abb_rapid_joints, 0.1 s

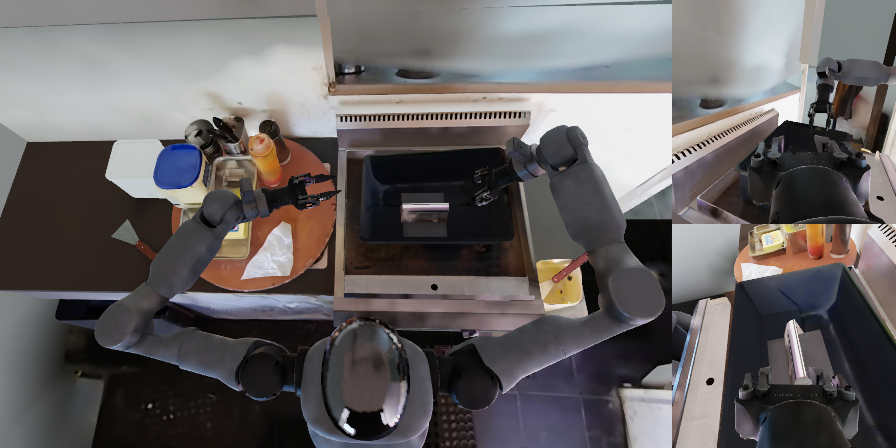R joints -123 -32 88 76 55 -21 -87, 478 -268 256, -6 62 -78, 98 -12 -17, 54. L joints 140 10 -107 -111 -94 14 38, 465 82 371, 32 -94 -14, -94 -33 11, 46. Camera -1 0 1297, 36 8 -93, 3 -100 -7
T_ROB_R: MoveAbsJ [-123.1,-32.3,87.7,75.7,55.4,-20.9,-87.5], vmax, fine, tool0;
T_ROB_R: g_MoveTo 53.8;
T_ROB_L: MoveAbsJ [140.1,10.4,-106.9,-110.6,-93.7,14.0,38.1], vmax, fine, tool0;
T_ROB_L: g_MoveTo 46.3;

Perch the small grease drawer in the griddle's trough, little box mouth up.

T_ROB_R: MoveAbsJ [-122.7,-41.9,83.8,73.6,55.4,-20.5,-87.5], vmax, fine, tool0;
T_ROB_R: g_MoveTo 53.2;
T_ROB_L: MoveAbsJ [141.5,19.4,-107.1,-108.8,-97.8,11.3,35.6], vmax, fine, tool0;
T_ROB_L: g_MoveTo 45.6;
